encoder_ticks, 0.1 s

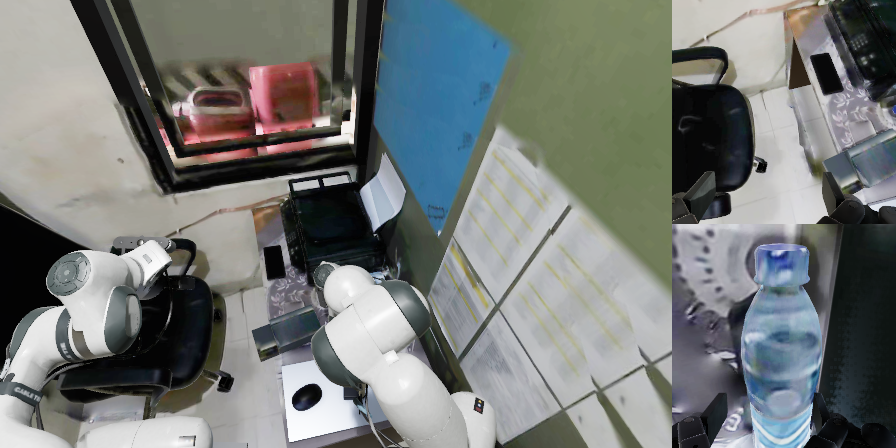R joints 63 35 -41 -129 -32 170 -42, 572 -130 43, 42 -29 -86, 90 27 35, 75. L joints 7 -63 4 -163 -3 128 11, 353 352 394, 49 -2 -87, -1 -100 2, 89. Camera -115 -54 1175, 66 0 -75, 2 -100 2
2763,2451,1584,583,1688,3979,1574,75,2129,1330,2093,194,2014,3504,2168,89

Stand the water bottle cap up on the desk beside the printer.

2725,2494,1619,626,1708,3983,1572,71,2129,1330,2093,194,2014,3504,2168,89
